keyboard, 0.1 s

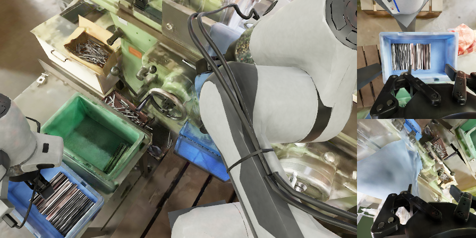R 146 447 344, -12 88 46, -97 -2 -22, 87. L -308 666 104, -16 97 -16, -79 -3 62, 78. Camera 848, 10 90 42, 99 -11 0

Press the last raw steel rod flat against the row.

L> z9
